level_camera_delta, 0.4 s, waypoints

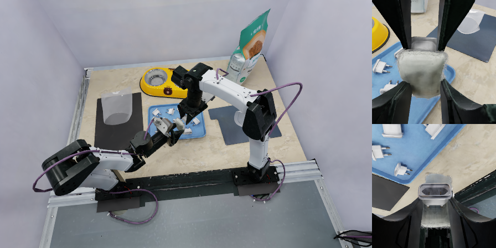R -15 725 431, -8 100 -2, 67 4 -74, 33. L -43 750 400, 73 3 69, 69 0 -73, 34. Camera 889, -2 87 49, 100 2 0

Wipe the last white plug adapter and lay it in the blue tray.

R504562498486500484467 L500498500501499499466
